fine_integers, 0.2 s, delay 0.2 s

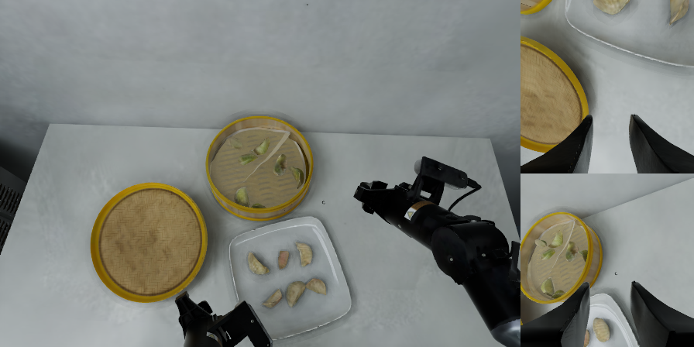R 382 -199 217, 63 20 -75, -14 -92 -37, 37. L 175 103 113, 40 15 -91, -74 -53 -41, 31. Camera 149 0 777, 43 1 -90, 2 -100 -1
38249,-19881,21696,-26582,3722,-9116,3743,17486,10327,11264,-24618,13080,-4094,3139

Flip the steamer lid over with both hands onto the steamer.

40471,-12916,21464,-25308,4898,-7447,3882,18454,14455,11844,-22864,12243,-5959,3092
